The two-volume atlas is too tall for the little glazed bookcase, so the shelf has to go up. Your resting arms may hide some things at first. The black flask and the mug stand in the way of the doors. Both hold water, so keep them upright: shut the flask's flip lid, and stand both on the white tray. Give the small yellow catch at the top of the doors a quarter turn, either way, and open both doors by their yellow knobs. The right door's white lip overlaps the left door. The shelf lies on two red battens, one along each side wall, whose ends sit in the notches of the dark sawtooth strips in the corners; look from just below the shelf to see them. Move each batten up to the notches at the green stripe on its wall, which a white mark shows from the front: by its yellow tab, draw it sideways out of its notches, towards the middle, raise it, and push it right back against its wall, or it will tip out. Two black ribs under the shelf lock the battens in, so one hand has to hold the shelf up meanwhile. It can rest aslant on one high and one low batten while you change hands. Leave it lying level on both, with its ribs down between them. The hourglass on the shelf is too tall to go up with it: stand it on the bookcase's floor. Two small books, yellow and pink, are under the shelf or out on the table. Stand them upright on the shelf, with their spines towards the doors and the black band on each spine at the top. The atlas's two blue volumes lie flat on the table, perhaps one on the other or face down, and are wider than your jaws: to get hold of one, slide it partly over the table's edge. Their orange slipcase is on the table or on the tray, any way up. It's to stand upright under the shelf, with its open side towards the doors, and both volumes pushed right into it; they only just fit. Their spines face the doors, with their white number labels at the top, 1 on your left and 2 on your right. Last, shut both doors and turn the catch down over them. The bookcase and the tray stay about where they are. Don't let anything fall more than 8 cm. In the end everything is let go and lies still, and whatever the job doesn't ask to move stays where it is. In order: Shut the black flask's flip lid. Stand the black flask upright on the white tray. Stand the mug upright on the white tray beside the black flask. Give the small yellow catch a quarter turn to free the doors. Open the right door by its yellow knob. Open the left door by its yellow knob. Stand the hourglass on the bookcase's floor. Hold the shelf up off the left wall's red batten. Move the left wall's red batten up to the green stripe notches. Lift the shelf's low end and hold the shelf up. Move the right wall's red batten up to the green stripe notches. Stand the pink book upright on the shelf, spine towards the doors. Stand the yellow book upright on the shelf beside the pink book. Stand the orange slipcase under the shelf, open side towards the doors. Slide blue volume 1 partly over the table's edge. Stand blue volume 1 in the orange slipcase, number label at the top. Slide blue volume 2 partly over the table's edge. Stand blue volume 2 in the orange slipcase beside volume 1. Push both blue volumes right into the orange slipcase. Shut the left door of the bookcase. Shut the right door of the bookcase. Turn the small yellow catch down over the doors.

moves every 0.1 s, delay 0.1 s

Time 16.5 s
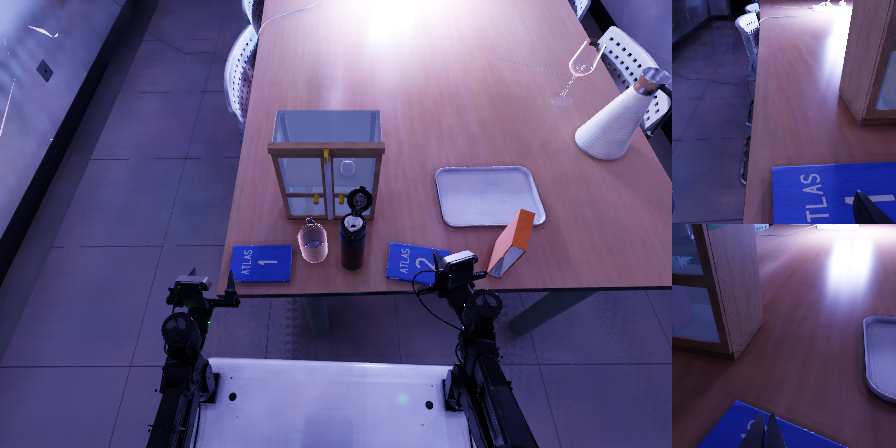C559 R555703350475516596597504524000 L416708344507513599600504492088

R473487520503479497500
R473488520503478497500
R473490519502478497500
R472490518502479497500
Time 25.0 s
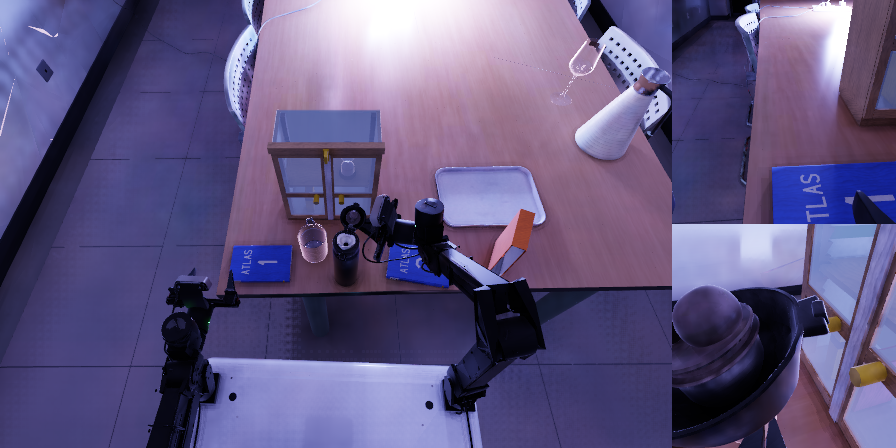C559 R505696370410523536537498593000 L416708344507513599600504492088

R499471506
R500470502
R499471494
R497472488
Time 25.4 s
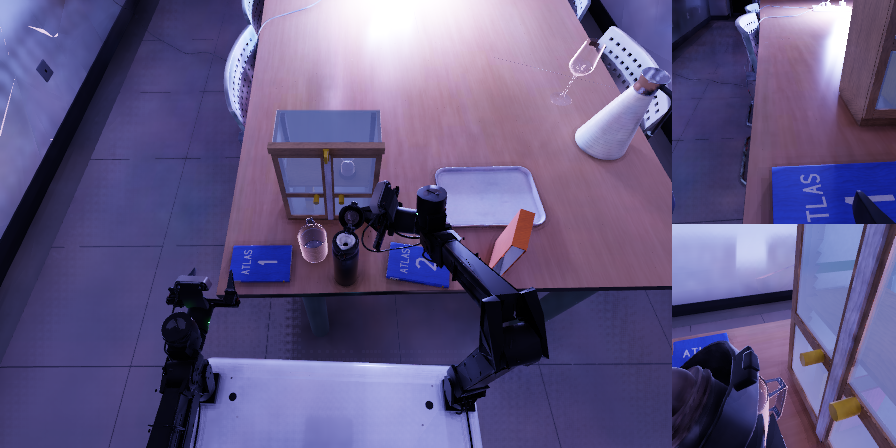C559 R505687372410523538538497592000 L416708344507513599600504492088

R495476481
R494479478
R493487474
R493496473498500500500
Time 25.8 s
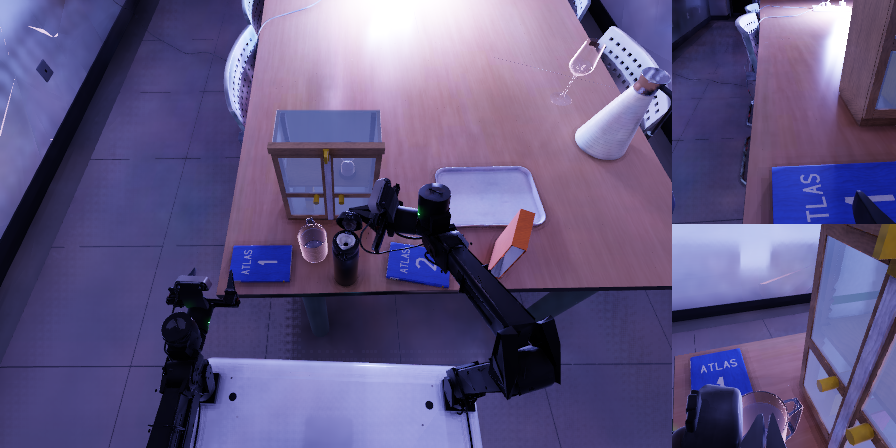C559 R503675364410522538538496592000 L416708344507513599600504492088

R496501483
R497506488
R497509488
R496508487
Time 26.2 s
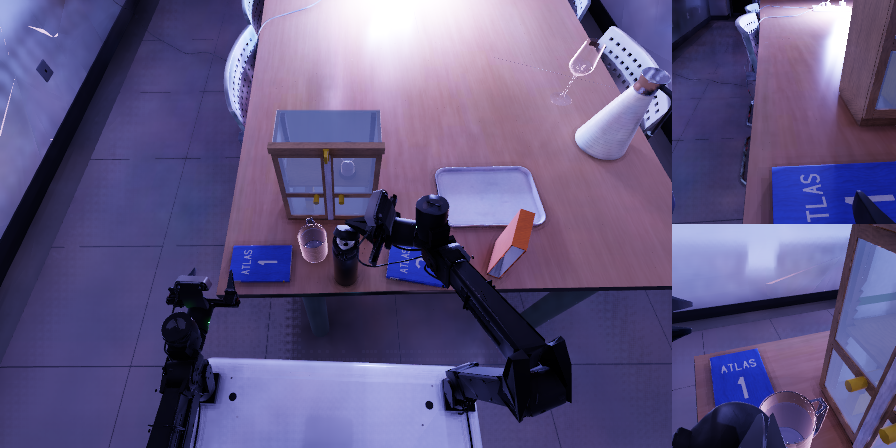C559 R500676356410523536537498593000 L416708344507513599600504492088

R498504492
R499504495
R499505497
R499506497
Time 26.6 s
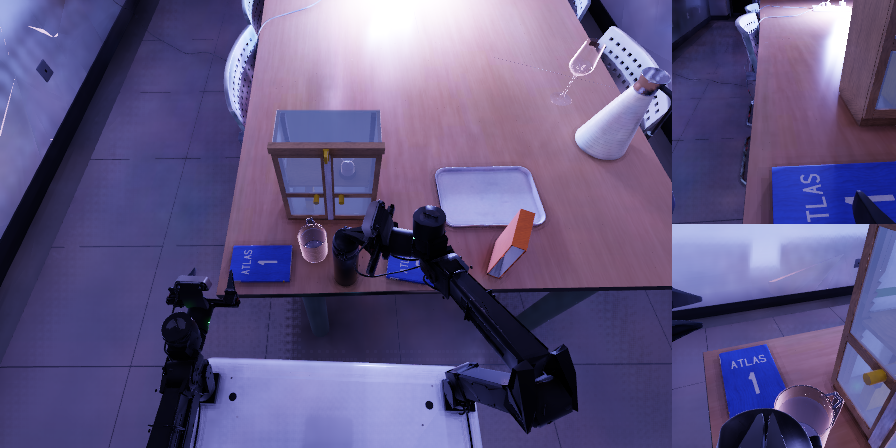C559 R499678352410523536537498593000 L416708344507513599600504492088

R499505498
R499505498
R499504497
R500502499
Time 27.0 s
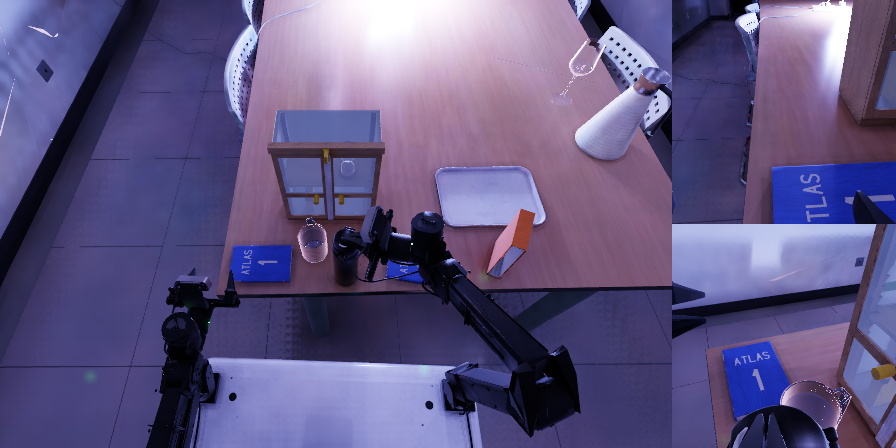C559 R499680350410523536537498593000 L416708344507513599600504492088

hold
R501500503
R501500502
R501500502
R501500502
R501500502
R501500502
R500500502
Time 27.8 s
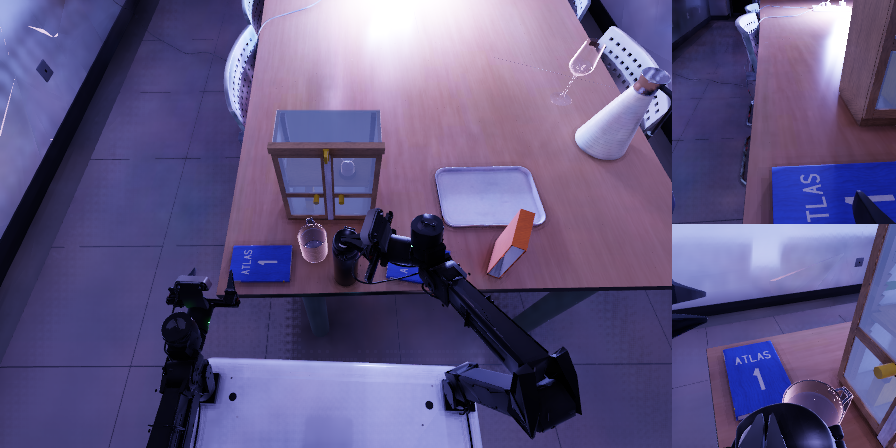C559 R499681349410523537537498593000 L416708344507513599600504492088

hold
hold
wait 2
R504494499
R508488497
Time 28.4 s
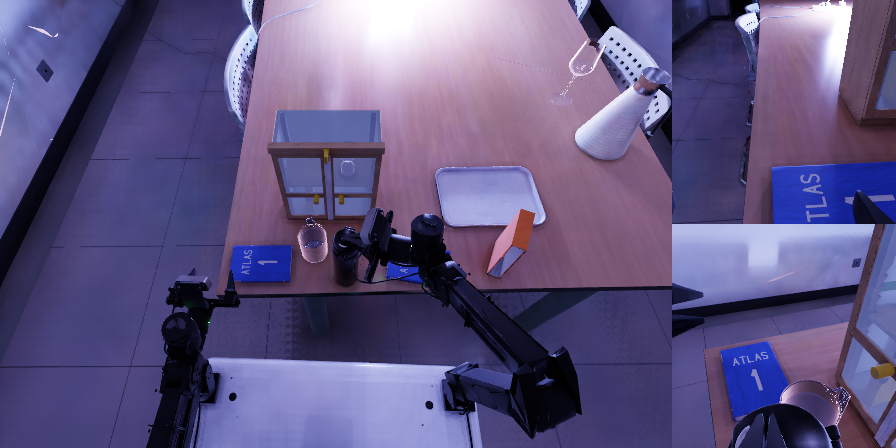C559 R499680350410523537538497593000 L416708344507513599600504492088

R517490494499503498540
R523497492498505496540
R524514492498506497540
R522529492498506498540
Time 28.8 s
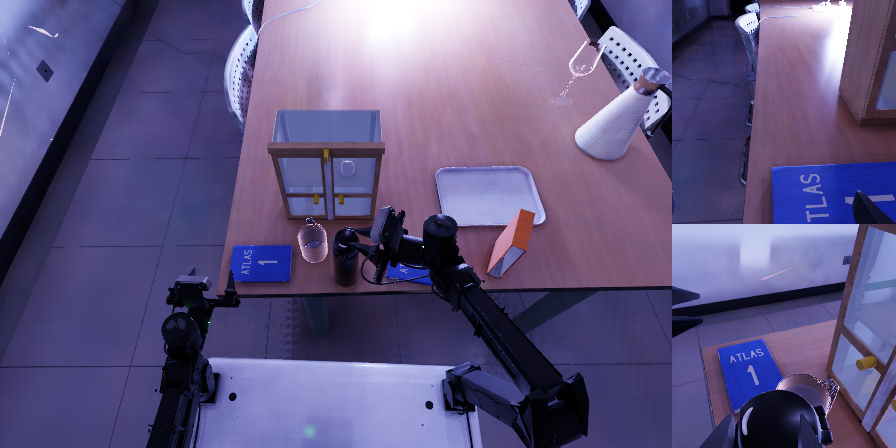C559 R505677347412524542542497591036 L416708344507513599600504492088

R519531493499506499540
R512516496501504499529
R508512498501503499513
R507514498
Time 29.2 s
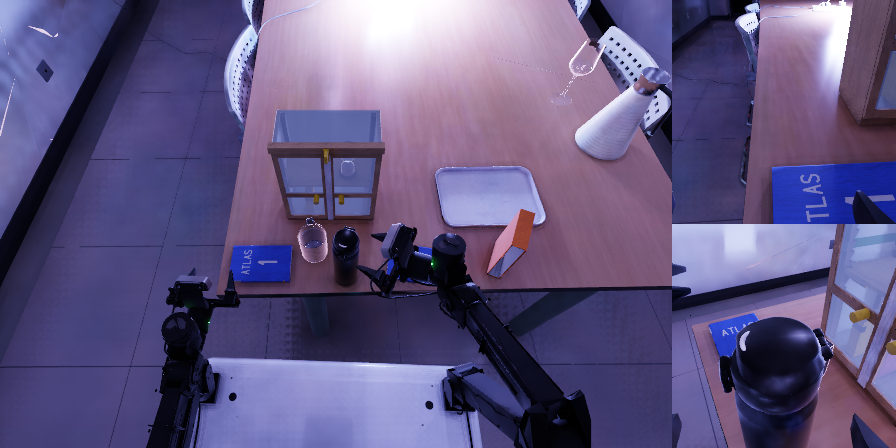C559 R511687345415527546548499588083 L416708344507513599600504492088

R507516498500503499500
R506511498
R505508498501502500500
R504507499
